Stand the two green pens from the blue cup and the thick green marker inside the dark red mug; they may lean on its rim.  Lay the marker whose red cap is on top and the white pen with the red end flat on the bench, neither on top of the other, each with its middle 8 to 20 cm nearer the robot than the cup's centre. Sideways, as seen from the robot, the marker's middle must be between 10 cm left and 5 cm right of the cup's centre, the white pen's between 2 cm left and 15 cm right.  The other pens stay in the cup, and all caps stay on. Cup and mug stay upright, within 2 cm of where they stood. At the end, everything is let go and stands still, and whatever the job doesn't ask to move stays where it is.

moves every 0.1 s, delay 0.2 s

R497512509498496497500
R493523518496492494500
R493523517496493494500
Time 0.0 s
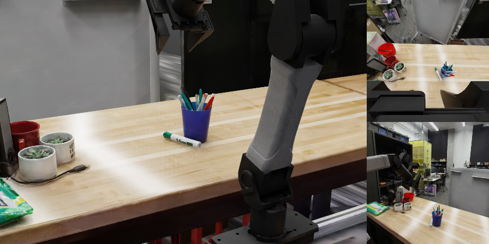C520 R494556511462565566586498551074

R491532521494490492500
R490535522494488492500
R489538526494487491500
R488541529493486491500
R488541529493485490500
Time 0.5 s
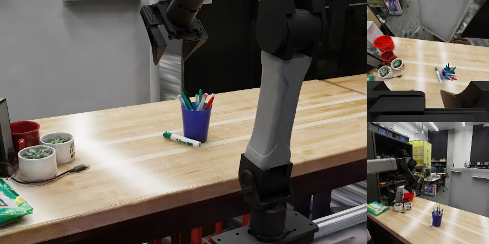C520 R491568519462573557579493561074

R489538528494485491500
R489538527494485491500
R489540526494484491500
R490540526493485491500
R492543525492485490500
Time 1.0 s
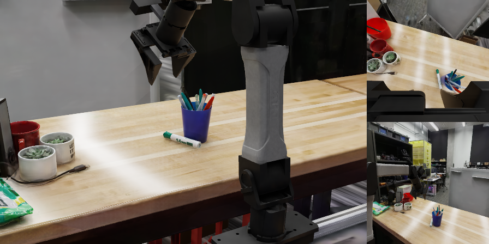C520 R487580531462580546567489573074

R493545523491485489500
R495546519490485488500
R497549515488485488500
R499550512487485487500
R500548509487486488500
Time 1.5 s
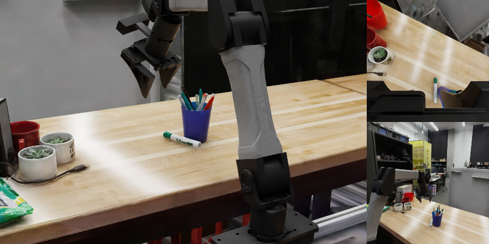C520 R481593544464585538554485583074

R503540502488489490500
R505536498488491490500
R506532496488492491500
R505531498489493492500
R506533495488494492500
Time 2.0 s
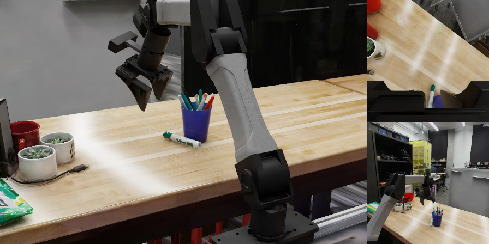C520 R479600550467589532544485589074

R507533492488494492500
R508531491488495492500
R508529490489495493500
R507528491489496493500
R507528491489496493500
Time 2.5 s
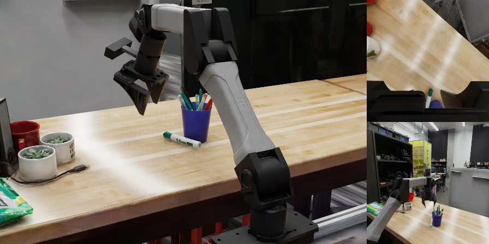C520 R478604554469591528538485591074

R507527491490496493500
R509526487490497494500
R510524485490498494500
R509523486490498494500
R509523486490499495500
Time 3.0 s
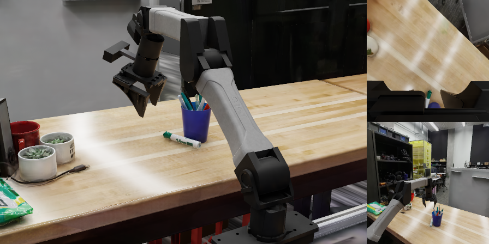C520 R477606555470592526536486592074

R509523487491499495500
R507520488492499496500
R506516491494499497500
R505512494495500498500
R503507496497500499500
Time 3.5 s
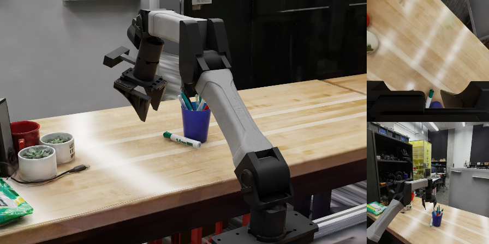C520 R479610552473594519534490594074

R501503499
hold
R498497501
R498497501
R498497501
R499497501
R499497501
R499498501
R499498501
R499498501
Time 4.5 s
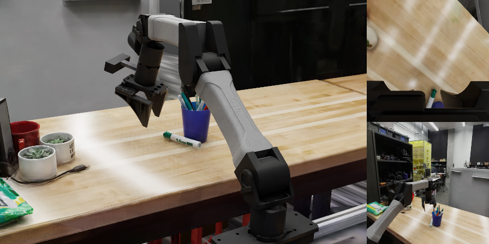C520 R480612551475595516534493594074

R499497502
R499496502
R499497502
R507505501499502499500
R513513500496503498500
R513512501497503498500
R514515501496503498500
R513519498495503497500
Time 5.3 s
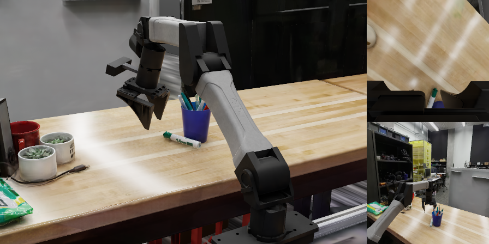C520 R483614551476596515536495593074

R511520497495502497500
R509520497495502497500
R507520498495501497500
R506520498496501498500
R507520498496501498500
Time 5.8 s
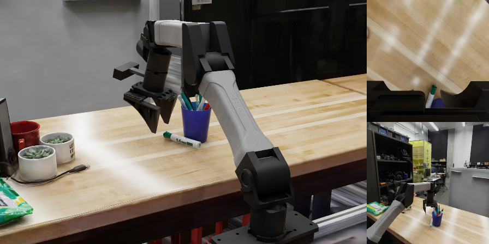C520 R486617550478597512538497593074

R507519498496501498500
R505516501497501498500
R503515501
R502514501
R501511501
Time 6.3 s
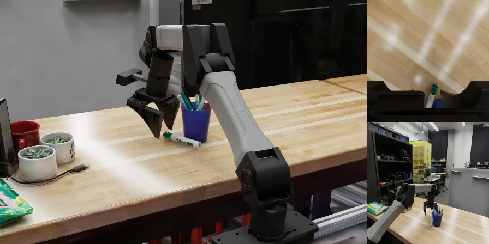C520 R489621549480598508539500592074

R501509502
R501509501
R501509502
R501508502
R500505502
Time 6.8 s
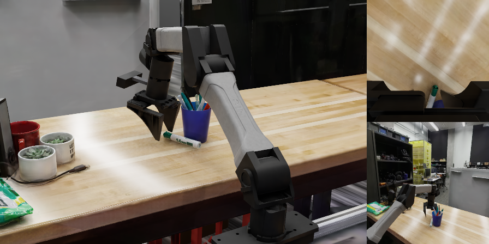C520 R489622549480598507539501592074

R500500503
R499496504
R499496504
R500496503
hold
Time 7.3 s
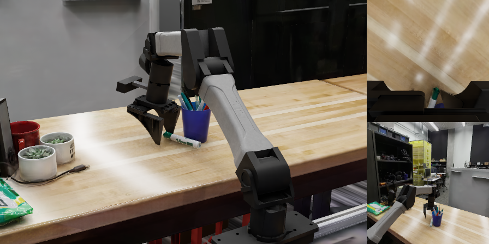C520 R489623549481598507539501592074

hold
hold
R501500500500500500460
R501500500500500500460
R500500500500500500460
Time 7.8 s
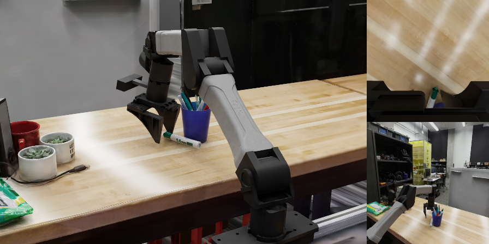C520 R489623549481598507539501592049

R500500500500500500462
R500500499500500500482
R500500499500500500484
R500500499500500500485
R500500499500500500485
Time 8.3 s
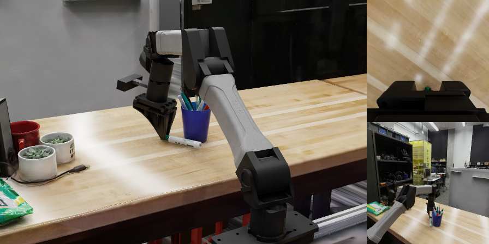C520 R489623550481598507539501592015

R496490495501499500490
R492480490502498501490
R485465481504495502490
R480450474505493503490
R466436474510493508490
R456428475513494513490
R452436478513498519490
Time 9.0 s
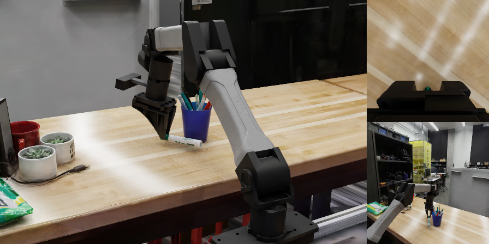C520 R487617543480598507535501594015

R450446482512501525490
R449456485511504528490
R447460487510505529490
R442457488511505531490
R439452489512504532490
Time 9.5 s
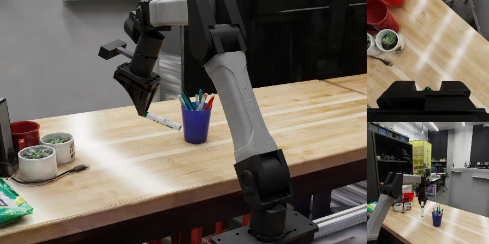C520 R473601535460589520535495594015

R438448488512504533490
R439446489512504534490
R440446489512504534490
R441447488511504534490
R443448488511504533490
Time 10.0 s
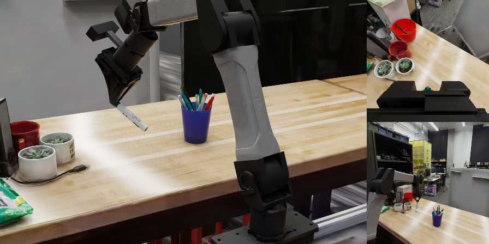C520 R454591531436569533542496591015

R444448488511504533490
R457453491509503526490
R459452493509503526490
R459451493510504527490
R467457493508504523490
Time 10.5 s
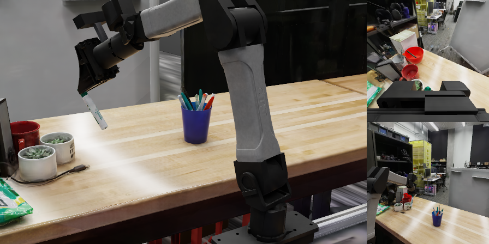C520 R437583527420544541545500589015

R464457490508504524490
R460455490509504526490
R468461492508504522490
R465467492507504522490
R466476494506504521490
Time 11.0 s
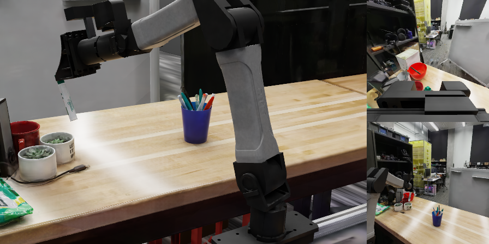C520 R423574524414519547548502588015

R466485496505504520490
R469496496503503516490
R473500497501502514490
R478498497501502512490
R481495497501501511490
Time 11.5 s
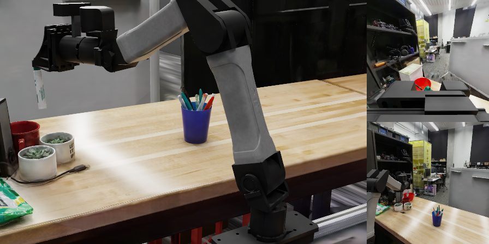C520 R411569524414497551551505586015

R483493496501501510490
R483492496501500509490
R483492495501500509490
R482492495501500509490
R482490495501500509490
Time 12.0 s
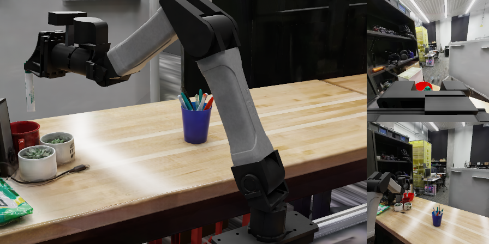C520 R408570524415490552552506585015

R485488495501500508490
R488486496501499507490
R490485496500499506490
R491486497500499505490
R491488496499499504490
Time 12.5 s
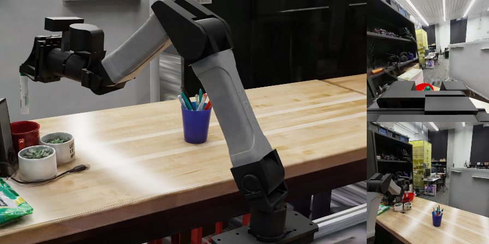C520 R406571524416486553552507585015

R491489496499499504490
R492492496499499503490
R494498496
R497503498
R500503500
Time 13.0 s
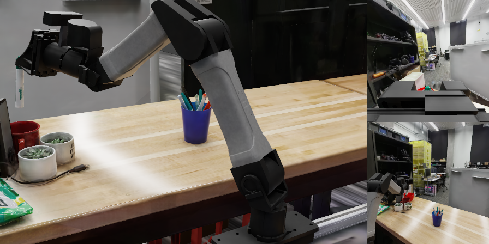C520 R404567523416483552551509585015

R501501501
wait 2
R500512501499500498490
R499523501498500496490
R497538502497500494490
R496549503495500492490
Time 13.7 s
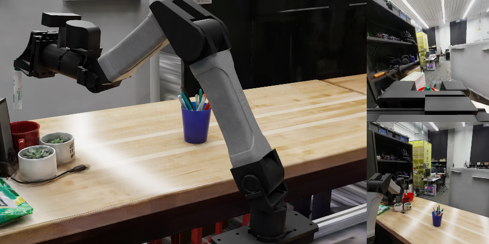C520 R403570523416485552551510585015

R497542502496500493490
R498538502497500494490
R498532501497500495490
R498530501497500495490
R499523501498500496490
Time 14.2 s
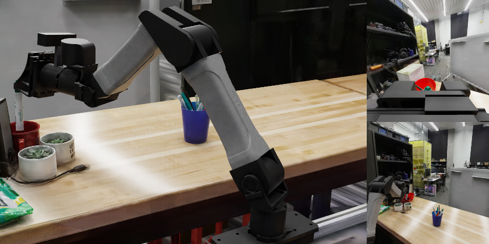C520 R401583524415493553552510585015

R499519501499500497490
R499515501499500498490
R499514501
R499513501499500498490
R499511501
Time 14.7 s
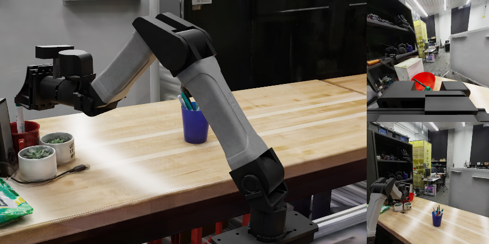C520 R401592524415499553553510584015

R498508501
R498508501500500499490
R498508501
R498505501
R499502501
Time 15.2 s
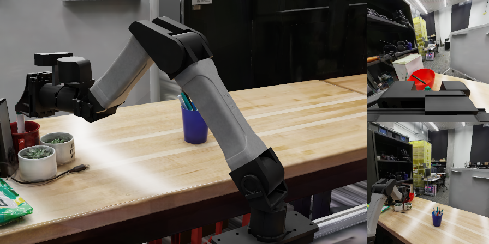C520 R401596524415501553553510584015

hold
R499497501
R499497500
R499497501
R499498500
hold
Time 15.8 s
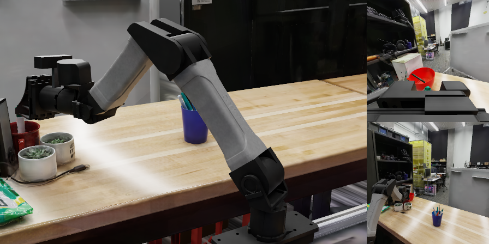C520 R401597524415501553553510584015

hold
hold
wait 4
R500500500499500499520
R500500500499500499520
R500500500499500499519
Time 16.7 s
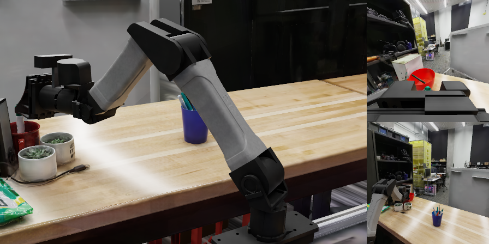C520 R400596525415500553553510584016

hold
R501503499
R501503499
R516491495499502498500
R531480491498504497500
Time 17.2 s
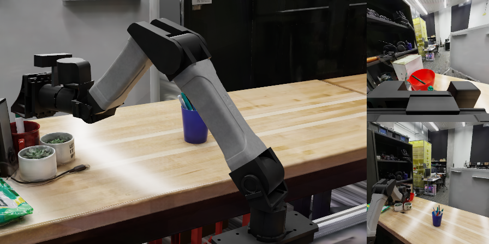C520 R400596525415500553553510584035

R545480497496510493500
R550474506496514492500
R541475512497514494500
R545489514495516490500
R552505518492519486500
R548513516492517486500
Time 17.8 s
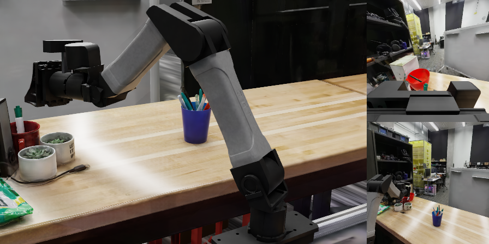C520 R411587524422506562563509577035

R552511518491518486500
R555507517491519485500
R549504513493517488500
R551498515493518489500
R553495516493519489500
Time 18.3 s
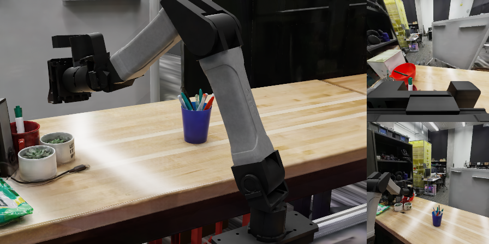C520 R426592530439525575578503562035

R546493514494517491500
R548488516494518491500
R550485517494519490500
R543484513495516492500
R548485514495518492500
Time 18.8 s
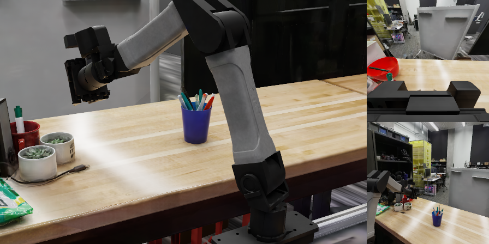C520 R441594536461539583589494545035

R552487513494520490500
R545488511495517492500
R548488513495518491500
R552493512494519489500
R546496509494516490500
